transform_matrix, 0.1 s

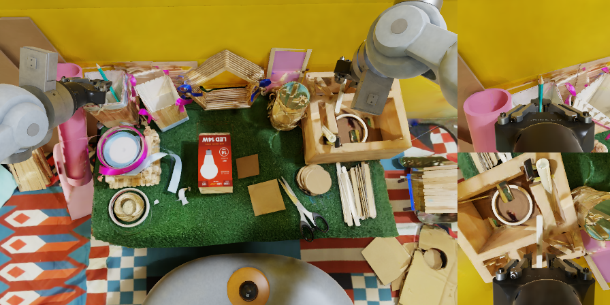R 631 -227 109, 27 -10 -96, 33 94 -1, 24. L 645 295 108, 57 -17 -80, -28 -96 0, 6. Camera 308 41 776, 25 -1 -97, -3 -100 0
right matrix: -0.904 0.330 0.271 0.631 0.314 0.944 -0.102 -0.227 -0.289 -0.008 -0.957 0.109; gripper: 0.024
left matrix: 0.767 -0.285 0.575 0.645 -0.229 -0.959 -0.170 0.295 0.599 -0.001 -0.801 0.108; gripper: 0.006

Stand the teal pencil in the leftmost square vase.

right matrix: -0.907 0.322 0.270 0.630 0.306 0.947 -0.099 -0.225 -0.288 -0.007 -0.958 0.108; gripper: 0.000
left matrix: 0.767 -0.285 0.575 0.644 -0.229 -0.958 -0.170 0.297 0.600 -0.001 -0.800 0.109; gripper: 0.021
